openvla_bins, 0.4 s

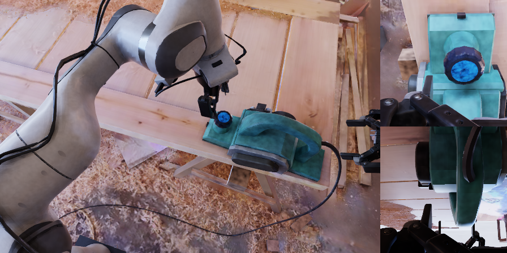R 361 30 609, -71 1 71, -40 82 -41, 88. L 80 -59 701, 24 53 81, 40 -82 41, 88. Camera 1557, 0 -45 -89

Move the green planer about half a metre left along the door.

116 129 140 128 128 127 255 131 137 140 128 127 127 255
